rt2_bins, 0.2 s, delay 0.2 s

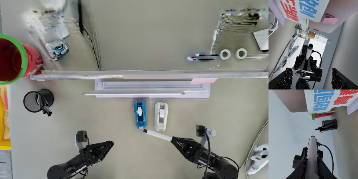R 301 -99 203, 47 88 -7, -15 0 -99, 14. L 286 137 208, 53 -84 -11, 32 8 95, 49. Camera 563 6 946, -11 5 -99, -1 -100 -5

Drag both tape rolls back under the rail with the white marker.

0 131 112 121 112 111 114 255 128 128 128 127 129 128 119
